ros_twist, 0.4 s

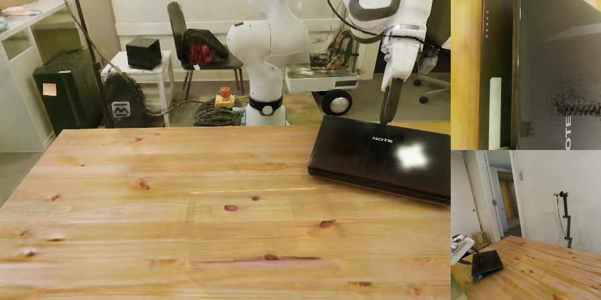R 380 244 92, 53 -21 -82, 76 -31 58, 80. Camera 1073 -139 500, -82 -1 -57, 1 100 -3

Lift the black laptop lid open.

twist: {linear: {x: 0.026, y: -0.011, z: 0.049}, angular: {x: 0.01, y: 0.00, z: 0.00}}
gripper: {position: 0.080}
